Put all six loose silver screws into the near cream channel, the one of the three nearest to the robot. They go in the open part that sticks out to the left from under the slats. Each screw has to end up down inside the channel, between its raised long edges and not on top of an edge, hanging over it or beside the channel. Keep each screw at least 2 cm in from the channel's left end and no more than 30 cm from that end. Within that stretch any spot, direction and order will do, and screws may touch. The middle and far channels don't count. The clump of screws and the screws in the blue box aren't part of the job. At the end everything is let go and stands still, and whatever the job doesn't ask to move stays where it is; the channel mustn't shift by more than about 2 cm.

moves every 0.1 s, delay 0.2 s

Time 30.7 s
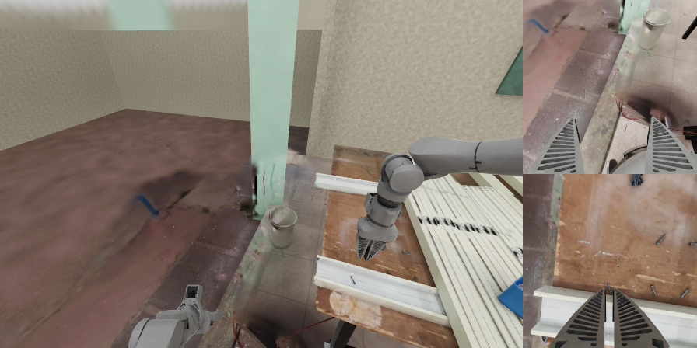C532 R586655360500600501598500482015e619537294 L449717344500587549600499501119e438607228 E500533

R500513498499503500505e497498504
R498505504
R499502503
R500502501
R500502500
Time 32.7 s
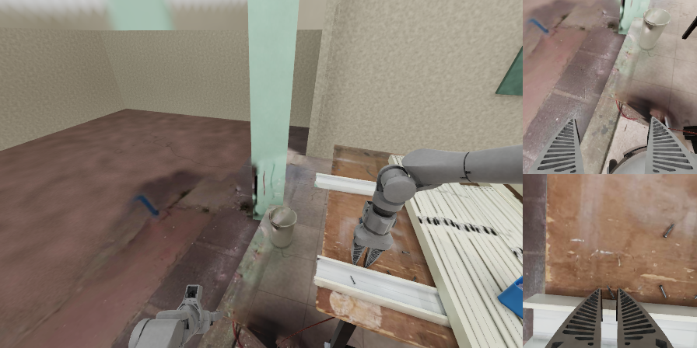C532 R585663359500600500597500477025e618539295 L449717344500587549600499501119e438607228 E500533

R501507499
R501506499500500499496
R502505500
R502504499500500499489
R502503499500500499492
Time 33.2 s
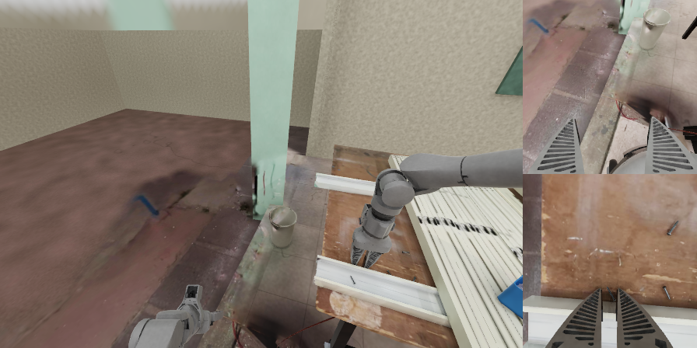C533 R585665359500600500597500477023e618540295 L449717344500587549600499501119e438607228 E500533

R502504499500500500495
R503504499e499496503
R502504499e499496503
R501503500
R504504497499499498490
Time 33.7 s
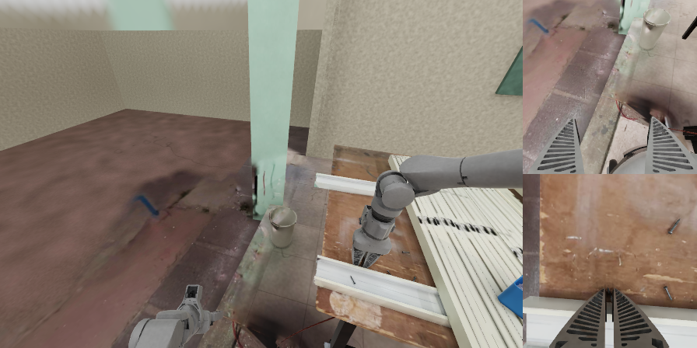C532 R585666359499600500597501476011e618539296 L449717344500587549600499501119e438607228 E500533

R503503497499499499490
R502502499
R502502499
R501502499
R501498499
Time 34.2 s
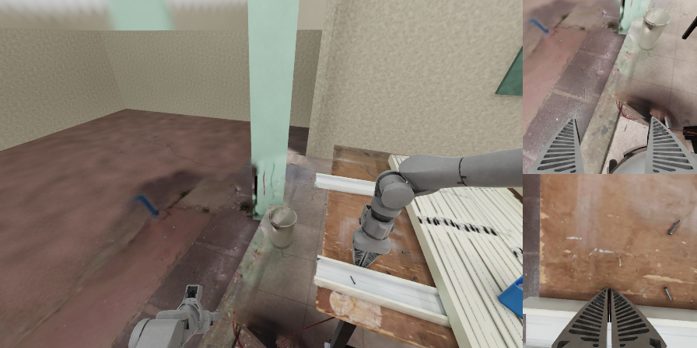C532 R585666359500600500597500477002e618539296 L449717344500587549600499501119e438607228 E500533

R501493499
R502480500
R501469501
R501470502
R501475503
R502487502
R501495501
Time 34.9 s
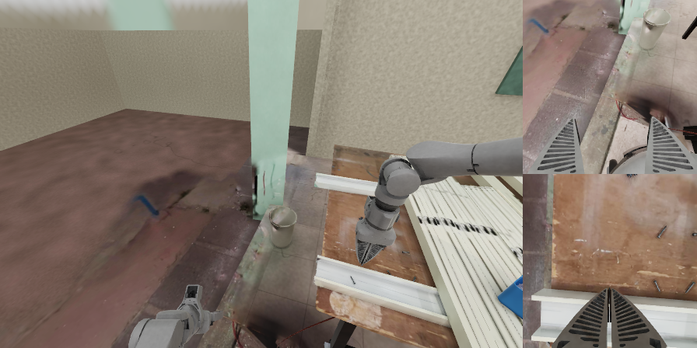C532 R585656359500600500597500477002e619535294 L449717344500587549600499501119e438607228 E500533

hold
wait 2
R502498495
R503497489500498499499
R507498478500495499499
R510499471500493500499
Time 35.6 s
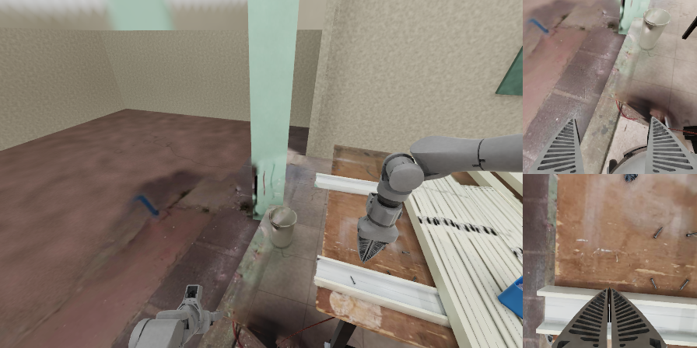C532 R585653357500600500597500478002e621533292 L449717344500587549600499501119e438607228 E500533

R509501469500493500499
R507504470501493500499
R505510478501493501499e508497485
R503515486500495501499e503498494
R501512500501496500499
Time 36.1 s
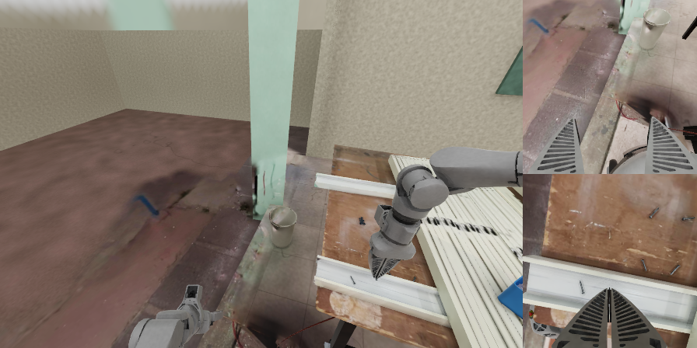C533 R589655342501600499599499489002e627533283 L449717344500587549600499501119e438607228 E500533

R500514501501496500499
R500512500
R500508500
R500504501500499500514
R500503502500499500513
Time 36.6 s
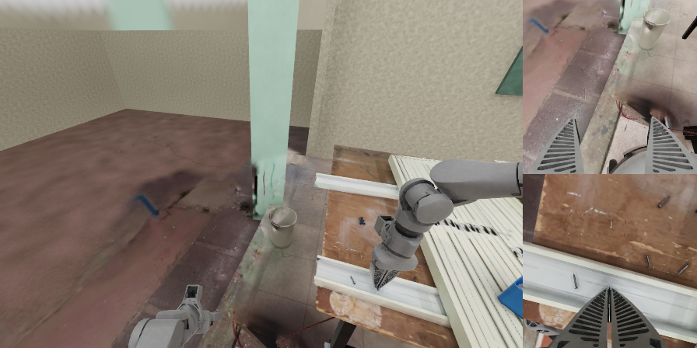C532 R590660340500600500600500495002e628533281 L449717344500587549600499501119e438607228 E500533

R500502501500499500510
hold
hold
hold
hold
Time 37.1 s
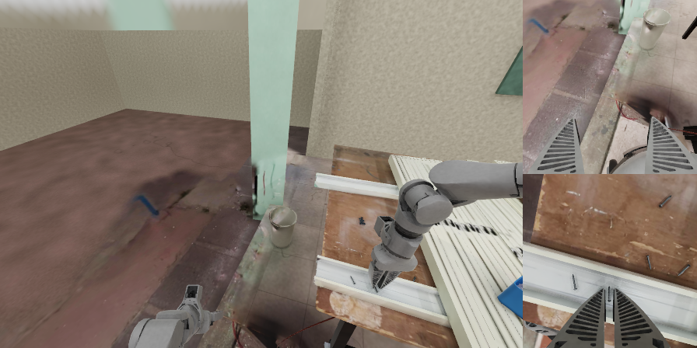C532 R590661340500600500600500496014e628534282 L449717344500587549600499501119e438607228 E500533

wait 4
R500494501
R501487501500499500500
R512478510500496500500
R523473518500494500500
R535482526501493499500
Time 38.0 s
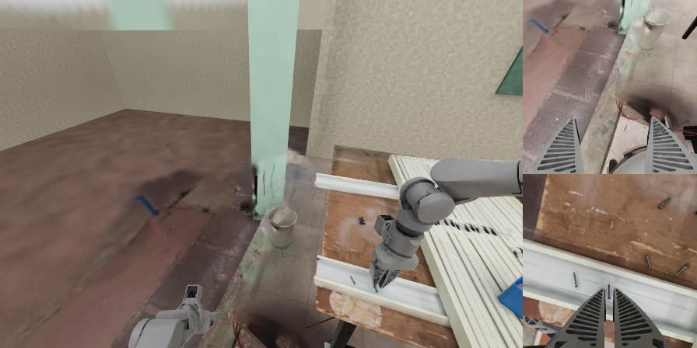C533 R591658340500600499600500498014e628533282 L449717344500587549600499501119e438607228 E500533

R539493528501492499500
R534506521500494500500
R527515514499495500500
R515520507499496500500
R506521502499497500500
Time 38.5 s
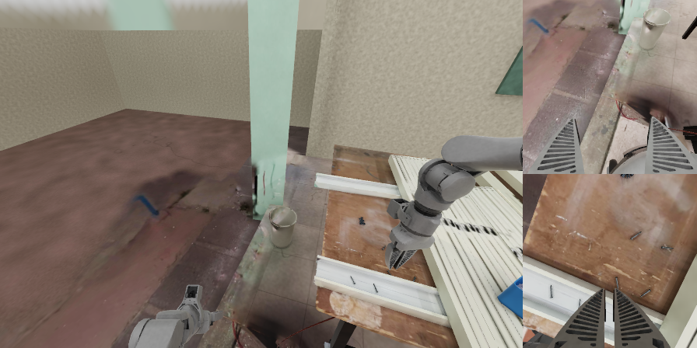C532 R607654352500600501599500511014e626532286 L449717344500587549600499501119e438607228 E500533

R501516501
R500511501500498500500
R500505502
R499502501
R500501502
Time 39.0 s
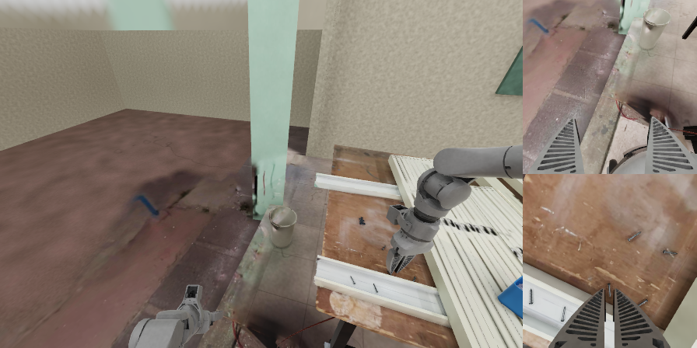C532 R610661353500600500599500515014e623535289 L449717344500587549600499501119e438607228 E500533

hold
hold
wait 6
R500504500
R500508500500499500500
R500509499
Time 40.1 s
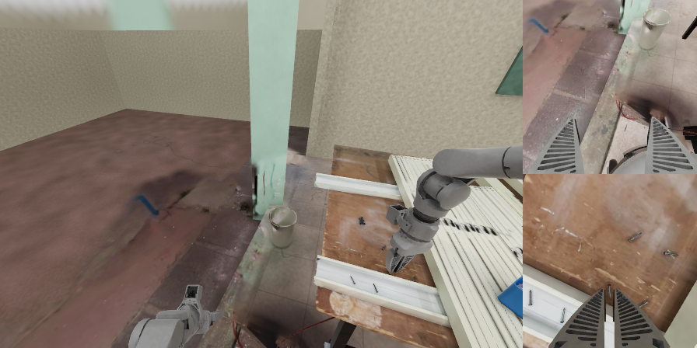C532 R610661353500600500599500516014e623535289 L449717344500587549600499501119e438607228 E500533

R500509499
R500507499
R500505499
R500504499
R500504499
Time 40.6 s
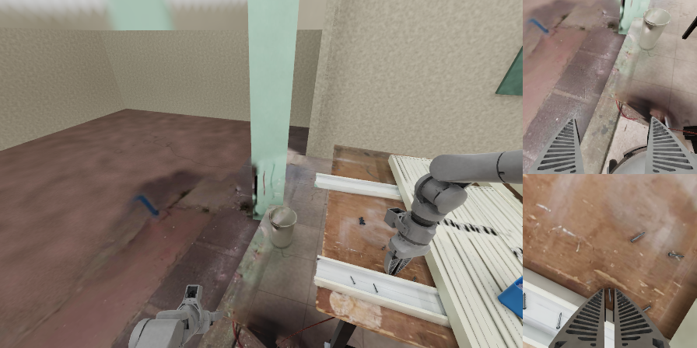C532 R609665353500600500599500517014e623536290 L449717344500587549600499501119e438607228 E500533

R501503499
R501503499
R501503499
R500503499
R500502499500500500487
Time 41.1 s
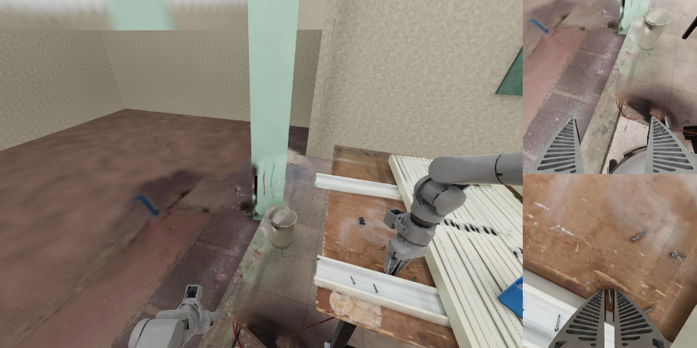C532 R609666353500600500599500517014e623537290 L449717344500587549600499501119e438607228 E500533

R500502499500500500487
R501502498
R501502498
R501501498
R501497498
R501492498
R502479499
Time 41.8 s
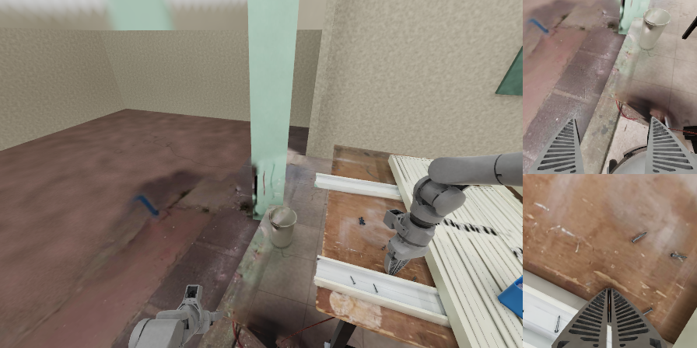C532 R609666354500600501599500517003e623536290 L449717344500587549600499501119e438607228 E500533

R501469500
R500469500
R500474500
R501485500
R501494500
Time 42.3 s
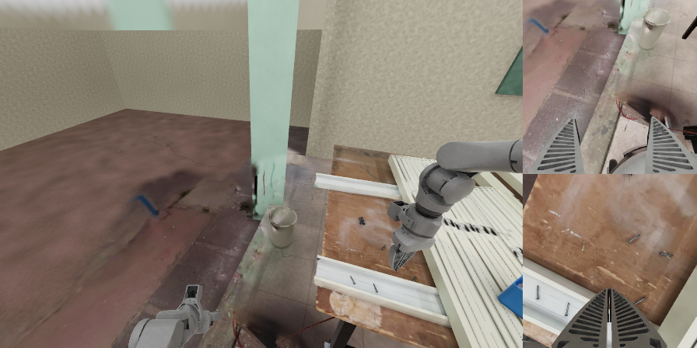C533 R609656353500600500599500517003e624533288 L449717344500587549600499501119e438607228 E500533

hold
hold
hold
hold
hold
hold
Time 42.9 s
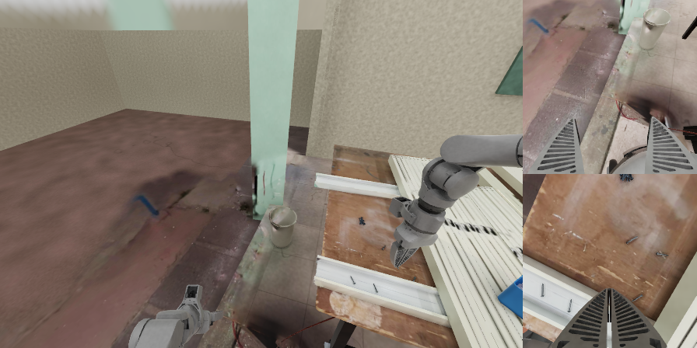C533 R609653353500600501599500517003e625531287 L449717344500587549600499501119e438607228 E500533

hold
R499499497499498500498
R499498493499496500498
R497498487500489500498
R496499481500483500498
R493499476500480500498
R492499475500479500498
R492501477500480501498
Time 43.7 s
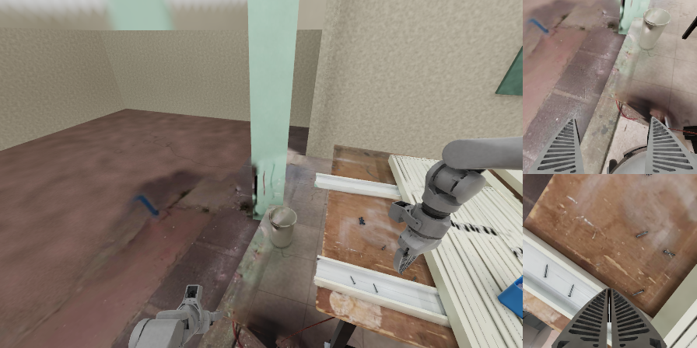C533 R609653347501600500594499534003e627530283 L449717344500587549600499501119e438607228 E500533

R493504481500482501498e507493484
R494508486500484501498e504492490
R493507498502485501498
R495509501502487501498
R496511499501489501498
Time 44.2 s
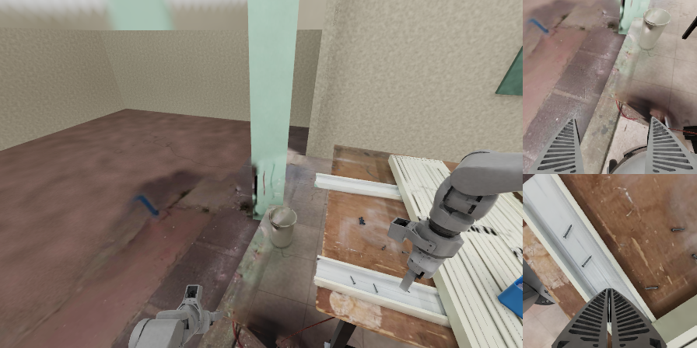C533 R607656335501600499578500563003e631529275 L449717344500587549600499501119e438607228 E500533

R497510501500491501498
R498508501500493501498e498494507
R500507500500495500498
R499501506501496500498
R499500505500498500514
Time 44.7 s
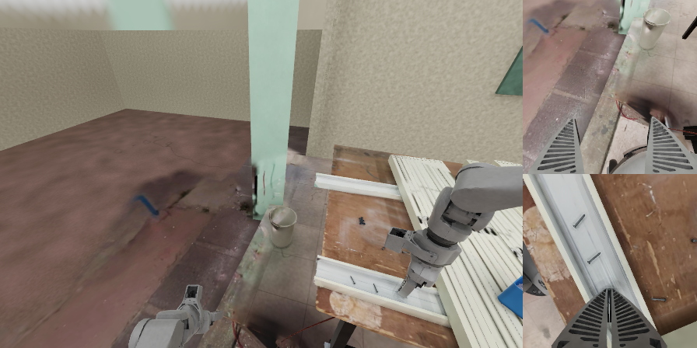C533 R606661334500600499567500574003e631528275 L449717344500587549600499501119e438607228 E500533

R500500502500499500513
R499501501500500500510
R498501501
hold
R499500502
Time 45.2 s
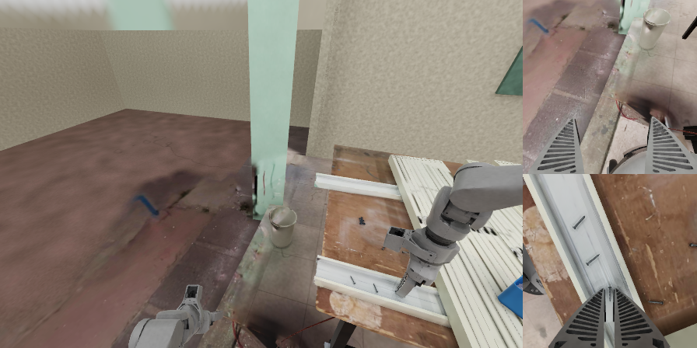C533 R606661335500600500566500575014e630527276 L449717344500587549600499501119e438607228 E500533

hold
hold
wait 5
R500494501500498500500
R501487501
R510479513500492500500
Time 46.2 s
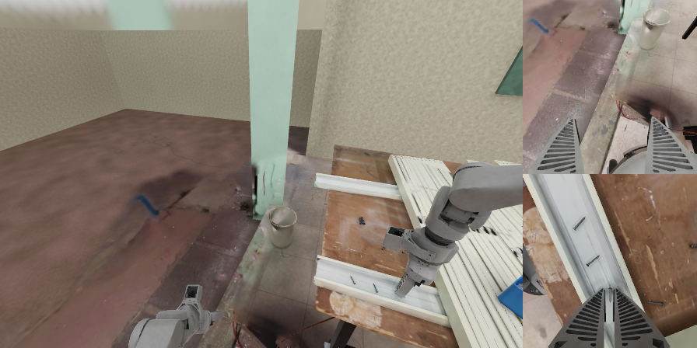C533 R606661335500600500565500576014e630527276 L449717344500587549600499501119e438607228 E500533

R519475525500486500500
R528482542501482500500
R533492550501480500500
R537500548500480500500e490510522
R537503544499480500500e489519523
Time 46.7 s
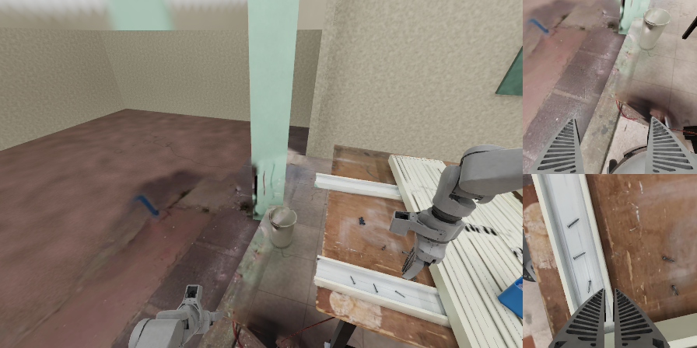C533 R614652347500600500548500588014e629522279 L449717344500587549600499501119e438607228 E500533

R535506536499482500500
R532506533499482499500
R526511528498485499500
R521519521498487499500
R512525508498489499500
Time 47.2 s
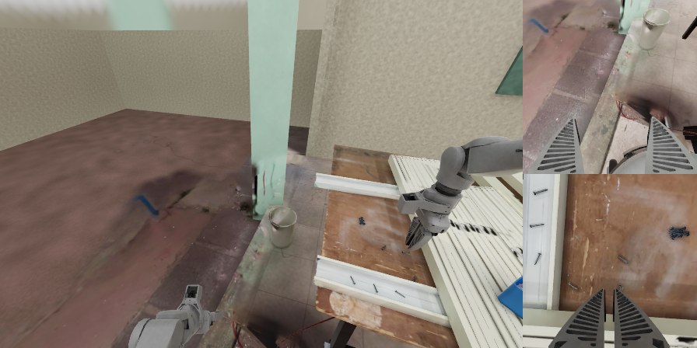C532 R631651370500600502518498598014e622530291 L449717344500587549600499501119e438607228 E500533

R505527499498491499500
R501520496498494500500
R500514496498496500500
R499508496
R498504497
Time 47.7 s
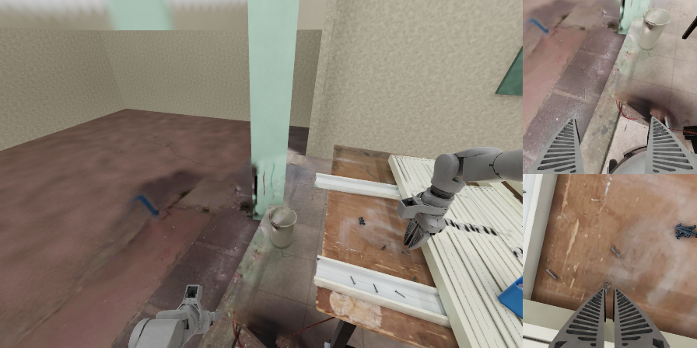C533 R636660375501600501503499600014e614544298 L449717344500587549600499501119e438607228 E500533

R499501498
R500501498
R500501498
R499500498
R499500498
hold
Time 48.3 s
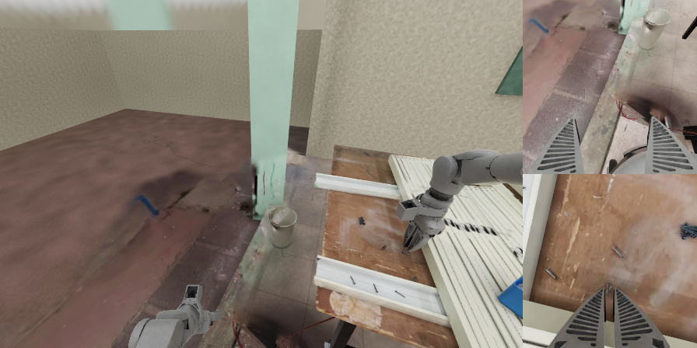C533 R635661375501600500502500600014e613546298 L449717344500587549600499501119e438607228 E500533

hold
hold
hold
hold
hold
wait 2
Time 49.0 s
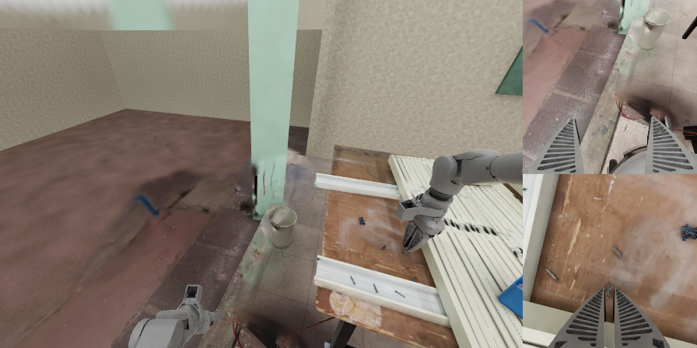C533 R635661374500600500502500600014e613546298 L449717344500587549600499501119e438607228 E500533

R501505500
R501509500
R498511499e497509501
R496510499
R498508500
R498508501
R497506501
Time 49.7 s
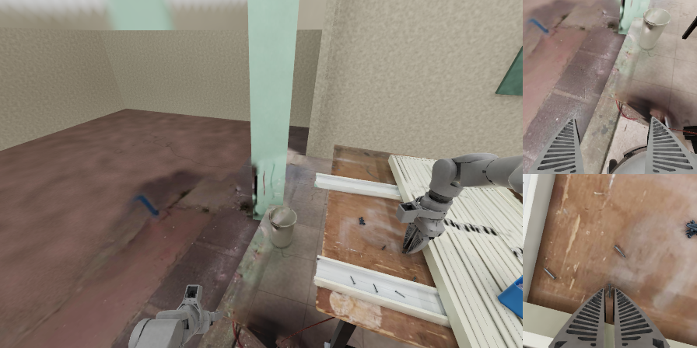C533 R636664374501600500502500600014e612549299 L449717344500587549600499501119e438607228 E500533

R496506500e500503499
R497505501
R498504502
R497505499
R497505500
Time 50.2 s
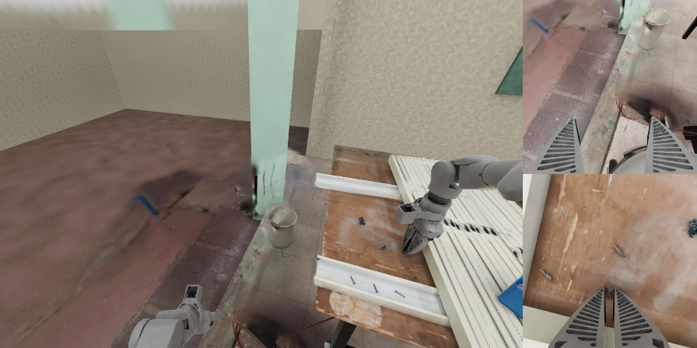C533 R636665374501600500502500600014e611551299 L449717344500587549600499501119e438607228 E500533

R498503501501500500487
R497503500500500501487e502500499
R500500500
R500500500
hold
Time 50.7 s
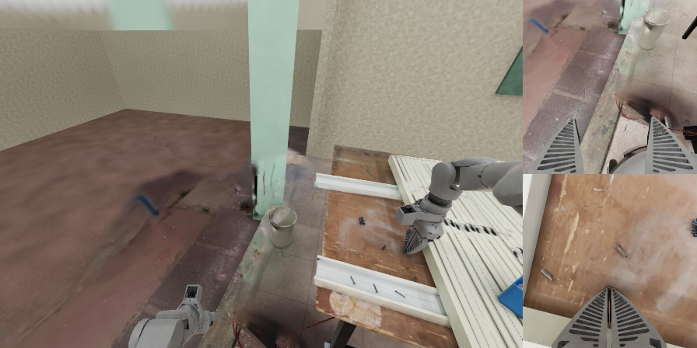C532 R636666374500600500502500600003e610552299 L449717344500587549600499501119e438607228 E500533

R502500501
R502501501
R502501501
R501497503
R501493505501501499499
